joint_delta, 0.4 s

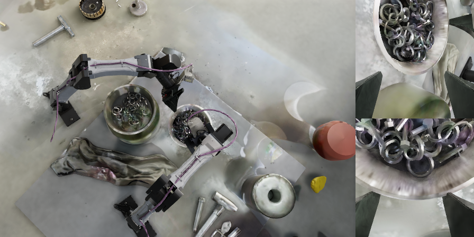R joints 8 126 108 -67 -23 -79, 432 -233 62, 2 39 -92, 100 -3 1, 87. L joints -26 133 119 -37 42 -20, 437 -22 126, 13 -81 -58, -43 -57 70, 87. Camera 246 -290 1242, 14 18 -97, 81 -59 1

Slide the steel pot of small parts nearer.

R511509507493495506500
